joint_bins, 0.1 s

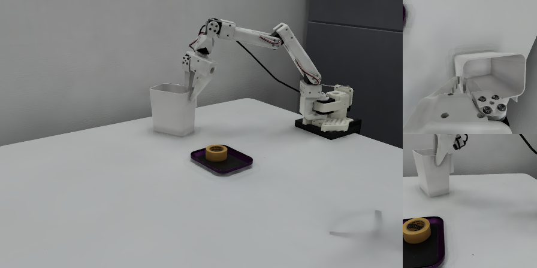R joints 30 36 -49 82 -34, 262 -159 95, 28 -17 -95, 36 -89 27, 3. Camera 738 603 340, -52 -77 -35, -83 56 0

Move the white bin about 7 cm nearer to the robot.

129 128 128 128 127 0
